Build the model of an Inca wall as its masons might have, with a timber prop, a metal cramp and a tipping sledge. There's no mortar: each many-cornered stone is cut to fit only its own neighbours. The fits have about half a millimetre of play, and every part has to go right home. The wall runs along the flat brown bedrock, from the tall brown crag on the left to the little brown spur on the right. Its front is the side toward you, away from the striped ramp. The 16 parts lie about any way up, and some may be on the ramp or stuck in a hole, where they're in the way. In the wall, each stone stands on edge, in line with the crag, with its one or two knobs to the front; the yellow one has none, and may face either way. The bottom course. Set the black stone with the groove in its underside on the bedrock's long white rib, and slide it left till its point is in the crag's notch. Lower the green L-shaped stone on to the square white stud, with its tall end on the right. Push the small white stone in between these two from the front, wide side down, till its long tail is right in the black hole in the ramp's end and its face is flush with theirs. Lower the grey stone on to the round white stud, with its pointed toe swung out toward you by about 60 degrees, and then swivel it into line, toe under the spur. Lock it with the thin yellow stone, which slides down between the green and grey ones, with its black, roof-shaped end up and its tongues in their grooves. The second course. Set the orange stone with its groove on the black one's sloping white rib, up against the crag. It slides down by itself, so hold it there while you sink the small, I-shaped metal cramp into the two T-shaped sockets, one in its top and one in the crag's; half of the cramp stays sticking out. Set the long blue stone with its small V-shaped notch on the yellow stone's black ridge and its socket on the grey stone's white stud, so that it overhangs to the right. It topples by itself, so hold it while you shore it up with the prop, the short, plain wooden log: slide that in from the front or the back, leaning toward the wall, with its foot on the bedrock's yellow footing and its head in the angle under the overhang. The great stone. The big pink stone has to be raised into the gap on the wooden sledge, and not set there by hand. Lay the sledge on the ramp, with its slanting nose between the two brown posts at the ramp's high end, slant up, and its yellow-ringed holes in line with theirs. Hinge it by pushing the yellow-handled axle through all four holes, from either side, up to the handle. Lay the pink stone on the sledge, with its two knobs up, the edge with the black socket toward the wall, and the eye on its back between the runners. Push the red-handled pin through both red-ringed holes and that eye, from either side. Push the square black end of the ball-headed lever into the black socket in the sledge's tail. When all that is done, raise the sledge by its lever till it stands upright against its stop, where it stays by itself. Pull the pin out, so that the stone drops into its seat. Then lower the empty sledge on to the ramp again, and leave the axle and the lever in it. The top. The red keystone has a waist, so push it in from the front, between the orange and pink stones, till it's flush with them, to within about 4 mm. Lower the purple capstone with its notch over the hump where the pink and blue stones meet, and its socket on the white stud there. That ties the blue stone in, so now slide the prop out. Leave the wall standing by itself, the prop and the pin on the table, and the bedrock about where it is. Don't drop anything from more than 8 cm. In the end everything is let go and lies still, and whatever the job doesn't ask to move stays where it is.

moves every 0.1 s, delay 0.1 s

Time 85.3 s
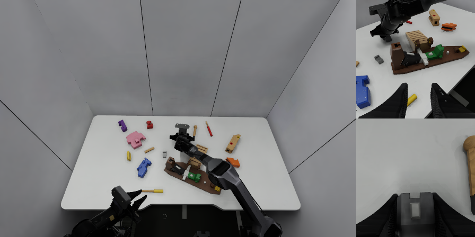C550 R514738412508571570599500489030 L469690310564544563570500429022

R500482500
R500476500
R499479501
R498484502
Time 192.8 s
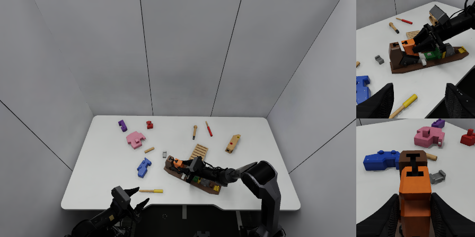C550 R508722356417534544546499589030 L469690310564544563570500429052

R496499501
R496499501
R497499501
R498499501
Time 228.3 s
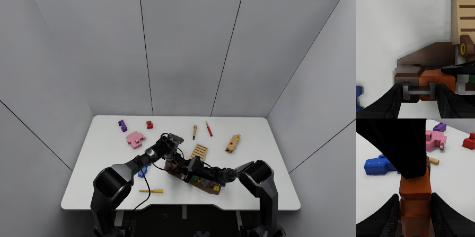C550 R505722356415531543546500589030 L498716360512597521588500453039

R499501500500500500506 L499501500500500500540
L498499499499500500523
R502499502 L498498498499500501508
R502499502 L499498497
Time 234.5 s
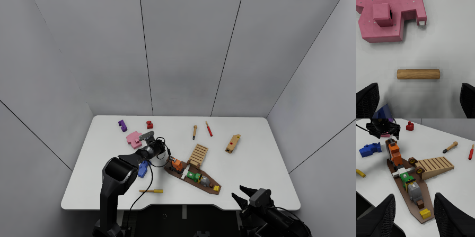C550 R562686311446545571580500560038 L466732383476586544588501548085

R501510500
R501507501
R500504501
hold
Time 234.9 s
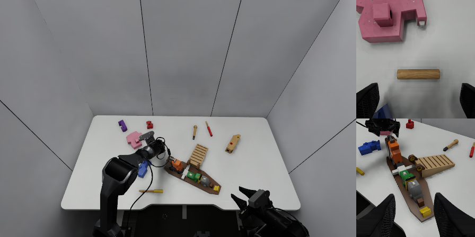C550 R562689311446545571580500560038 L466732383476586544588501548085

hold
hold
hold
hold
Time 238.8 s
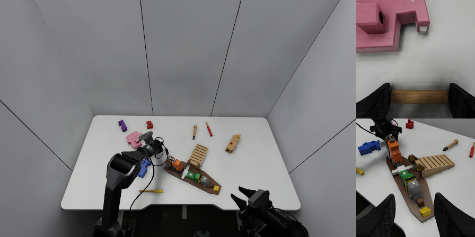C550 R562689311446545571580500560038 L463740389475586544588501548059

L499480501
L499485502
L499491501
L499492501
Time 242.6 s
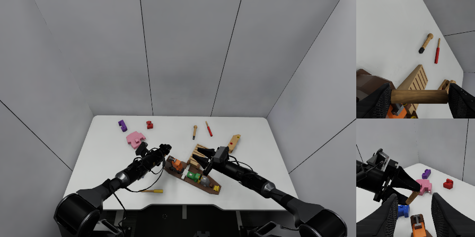C550 R521675348417514554555512583033 L492700364548555568552420529059

R480518506493492501500 L512492491502501488490
R484517505494493501500 L510492493502501489490
R486516505494494500500 L509493493502500489490
R485517505494494500500 L509494493502500489490
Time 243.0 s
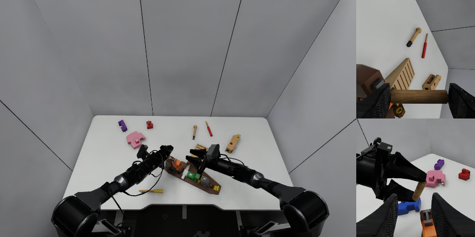C550 R515683350412518544547520586033 L495698361554548569542413527059

R487515504494495500500 L508494494502500490490
R489512503495495501500 L506495495502501492490
R491510502496496501500 L505496495502501493490
R493507502497497500500 L505497495502501494490
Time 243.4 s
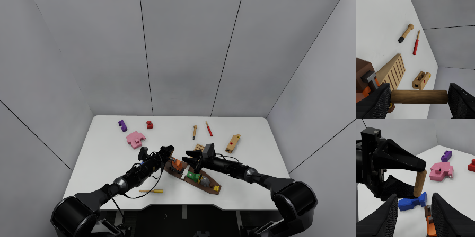C550 R511689351410520538543527586033 L497696360558542570534410526059

R495503502 L505496495502500492490
R497501502 L506494494502500490490
R498500501 L506492494503499488490
R498500501 L506492494503499487490
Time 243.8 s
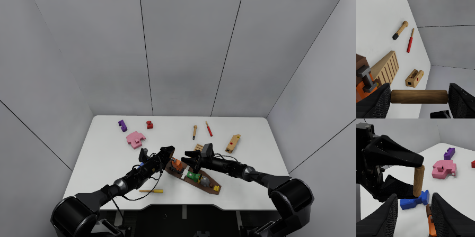C550 R510690352409521537542528586033 L498695359560538571528407525059

R498499501 L504494496502499490490
R498499501 L503497497501500494490
L502499498500500497490
L502501497
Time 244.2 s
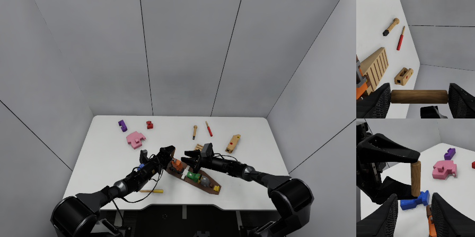C550 R510690352409521536541528587033 L499692358562530572519405523059

L502501497
L502501498
L501501498
hold
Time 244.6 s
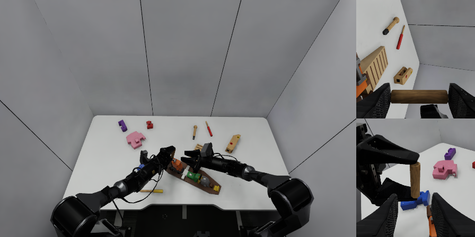C550 R510690352409521536541528587033 L499692358562530572518405524059

hold
hold
hold
hold
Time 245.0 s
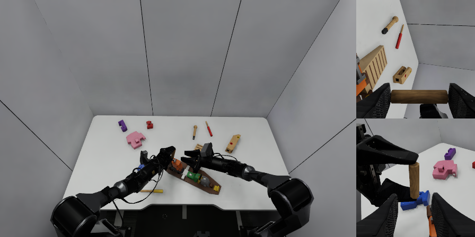C550 R510690352409521536541528587033 L499692358563529572517404523059

R491502502
R484503504
R486503504
R486502505
R487502506500502501500
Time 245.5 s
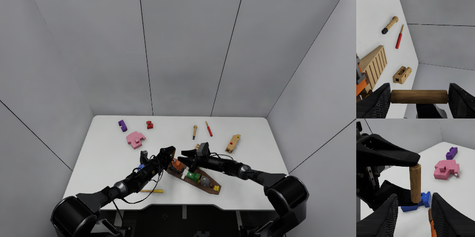C550 R506691353409522536541529587033 L499692358563529572517404523059

R487502506
R491501505
R493500504
R493500504
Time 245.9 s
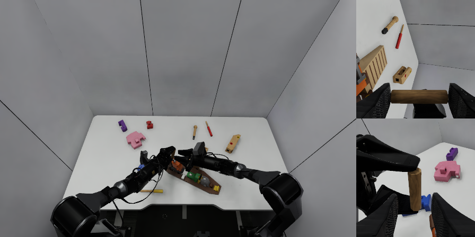C550 R502692355409521536541530586033 L499692358563529572517404523059

R492500504
R492501504
R492501504
R494500503
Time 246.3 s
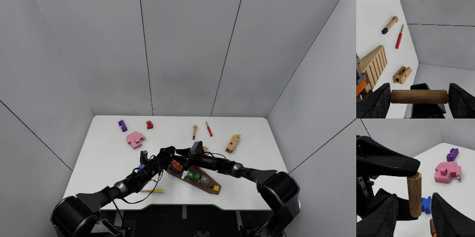C550 R500693356409521536542530586033 L499692358563529572517404523059

R496499502
R498499501
hold
hold
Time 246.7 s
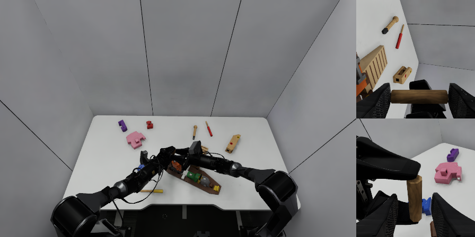C550 R499693356409521537542530586033 L499692358563529572517404523059

hold
R500499501501500500467
R500500500501500500467
R500500500501500500483
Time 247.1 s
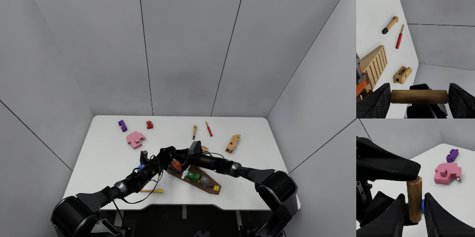C550 R498693356409521537542529586015 L499692358563529572517404523059

R500500500500500500488
R500500500500500500488
R500500500500500500488
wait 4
L500500500500501500517
L500500500500501500517
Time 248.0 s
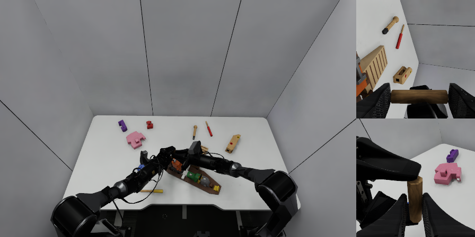C550 R498693356409521537542529586013 L499692358563529572517404524060

L500500501500500500513
hold
hold
hold
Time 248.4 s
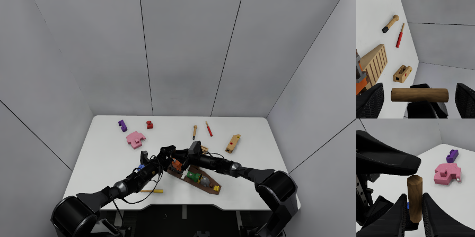C550 R498693356409521537542528586013 L500693357563529572517404524074

hold
R511490505503505498490 L491497494501500502500
R521480509507510497490 L483495487501500504500
R520481507507509497490 L484496487501500504500
R525479506507511497490 L486501494501500509500
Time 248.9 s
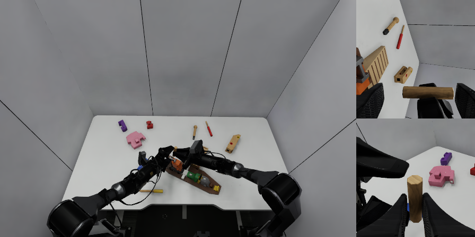C550 R501689358412521542547524585013 L497692356563529572519404522074

R531479506507513496490 L486505500501499514500
R531480506506513496490 L486506502501499515500
R535479505506514495490 L487504505502500515500
R539480503506514495490 L487501507502500515500
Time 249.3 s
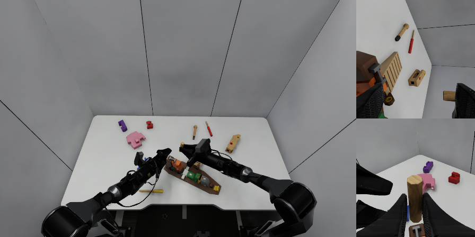C550 R508683359418521553556517581013 L493694355559536572531407522074

R539481501505514495490 L488500507502500515500
R541483498504514494490 L487501505502501515500
R543485495503514494490 L487501505502501515500
R545487493503514494490 L486501505501501515500
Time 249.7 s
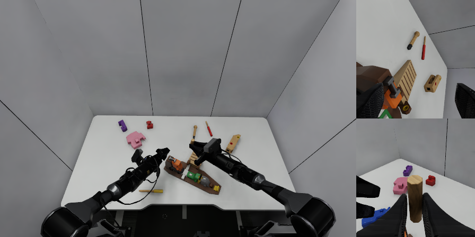C550 R521675359429521567570507571013 L489697357552546572548414520074

R545490489502513494490 L487499505502502516500
R545493485500512494490 L486498504502502515500
R544495483499512494490 L487497504502502514500
R542496480500511496490 L486501501498501513500
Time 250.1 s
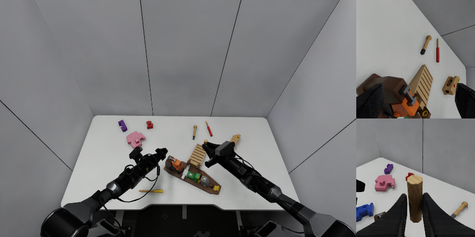C550 R535670355441524577579501561013 L485699358545553572563424516074

R540496477501509497490 L486506498496501513500
R536496476501508498490 L486508496494500512500
R533504476498506496490 L489501500498501510500
R531514476495506495490 L493494504502503508500
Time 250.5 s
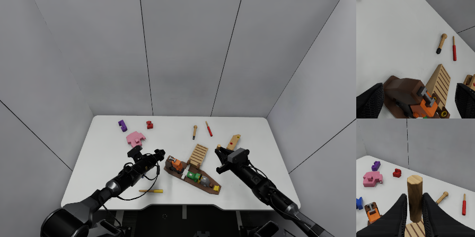C550 R546668348448525582584499554013 L481702358539561569572433519074

R528520476493505494490 L490495506501505512500
R526520475493504495490 L486500505499506517500
R523521471493502496490 L485505502496506518500
R522521467494501496490 L486509500494505516500
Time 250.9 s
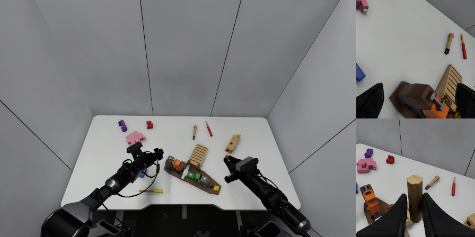C550 R555673338455533583587497549013 L477701360533566567582445513074

R520523465494499497490 L487509500493505515500
R516525464494497497490 L488509501493506514500
R512525463494495498490 L489509500493506514500
R510527463494494498490 L489509500492506513500
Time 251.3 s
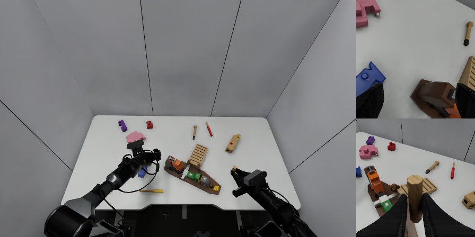C550 R561678326454538580586498550013 L473704360526575561592461509074

R506528463494493498490 L489510500491506513500
R502529463495491498490 L488510500491507514500
R500525468496491498490 L490509499491506512500
R500517480497495499490 L490511498490508512500
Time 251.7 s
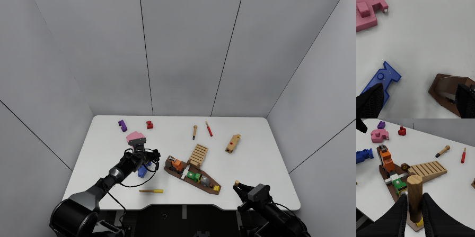C550 R563686314449543574582500557013 L470707360518583552597476504074

R500509491 L489513499488509513500
R500504497 L488515499486511514500
R501503500 L488516498484511514500
R501503500 L489516497483512513500
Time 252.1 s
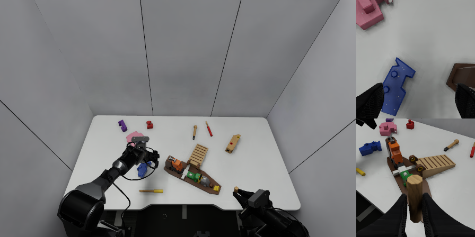C550 R562689311446545571580501560013 L467711361512590542599489496074

R501503500 L489517496483512512500
R501502500 L490517495482512511500
L490516495482512510500
L490515494482513509500
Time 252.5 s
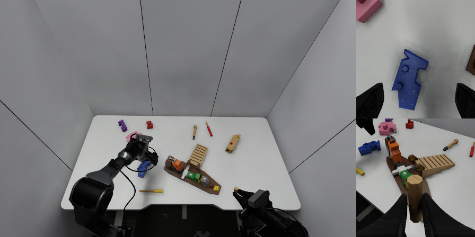C550 R562689311446545572580501560013 L463718361501597522598503480074

L490514493482513507500
L493508494486508505500
L494506493487507504500
L495506493488507503500
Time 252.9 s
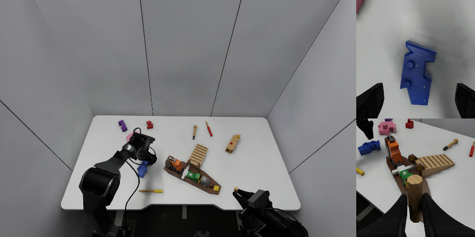C550 R562689311446545572580500560013 L460722360495600507594507466074

L495506493487507503500
L496504494490505502500
L496503494490505501500
L496503493490505501500
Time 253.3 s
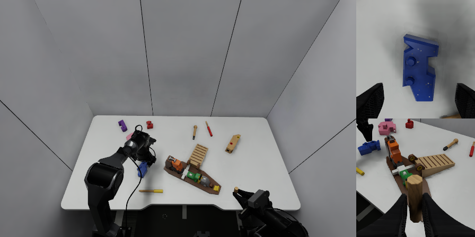C550 R562689311446545572580500560013 L458725360492600496590505458074

L496504493488506501500
L496503493489505501500
L497501494492503501500
L499499494495501501500
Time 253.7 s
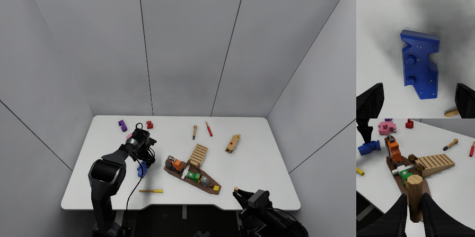C550 R562689311446545572580500560013 L457727359490599488587502451074

L500497495
L500497496
L500497496
L499497496
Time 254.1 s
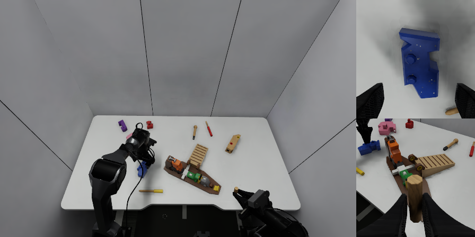C550 R562689311446545572580501560013 L457727359490599486587502450074

L500497497
L500498498
hold
hold
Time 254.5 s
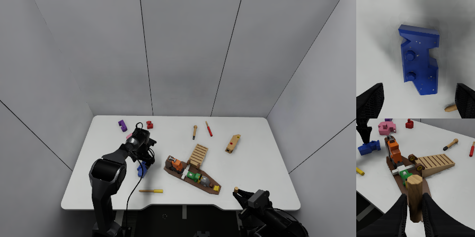C550 R562689311446545572580501560013 L457727358490598485587501450074

hold
L499510497497499500500
L498520494494499501500
L499519494494499501500
L498520494496500501500
L497519495
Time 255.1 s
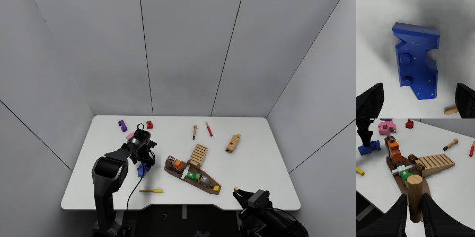C550 R562689311446545572580501560013 L457730357489597480587500451074

L497519496499500501500
L498515498
L498514498
L497513498
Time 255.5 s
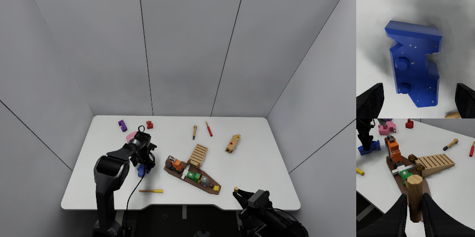C550 R562689311446545572580501560013 L456735355488597477587499451074

L497514498500500500500
L497514498
L497513498
L497513498500500501500
